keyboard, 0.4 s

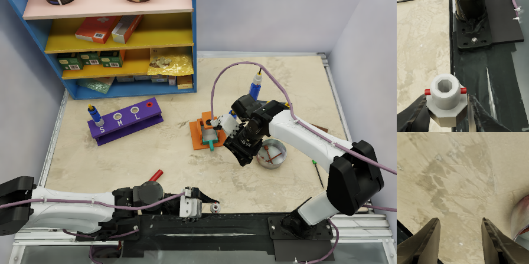R 150 846 371, -27 96 1, 52 14 84, 32. L 47 784 192, 99 12 -1, -3 12 -99, 28. Camera 949, 0 87 49, 100 0 0

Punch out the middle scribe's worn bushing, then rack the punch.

R> a55 f7 s7 k4 e14 l2 L> x28
